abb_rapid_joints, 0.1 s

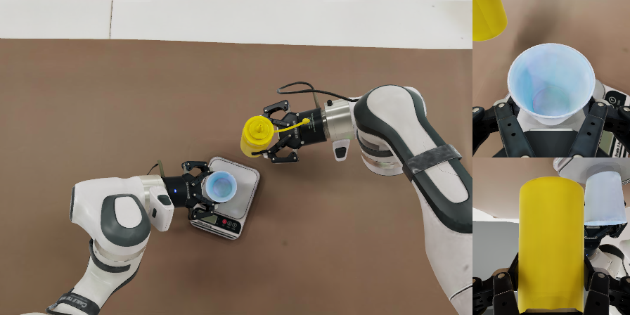R joints 6 25 5 -99 72 105 59, 601 -49 184, -14 92 -37, -99 -15 0, 64. L joints -64 8 33 -130 -91 135 125, 493 26 90, 12 -81 -57, -99 -15 0, 70. Camera 458 2 872, 14 -2 -99, 1 -100 2
T_ROB_R: MoveAbsJ [6.4,24.9,4.7,-98.8,72.0,105.4,58.5], vmax, fine, tool0;
T_ROB_R: g_MoveTo 64.2;
T_ROB_L: MoveAbsJ [-63.6,8.0,33.4,-130.4,-91.0,134.9,125.4], vmax, fine, tool0;
T_ROB_L: g_MoveTo 70.3;

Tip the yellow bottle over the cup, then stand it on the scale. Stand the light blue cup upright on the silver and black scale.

T_ROB_R: MoveAbsJ [6.0,24.8,4.8,-98.4,71.1,104.5,58.8], vmax, fine, tool0;
T_ROB_R: g_MoveTo 24.4;
T_ROB_L: MoveAbsJ [-63.7,11.6,32.6,-128.3,-92.2,132.6,127.0], vmax, fine, tool0;
T_ROB_L: g_MoveTo 29.8;
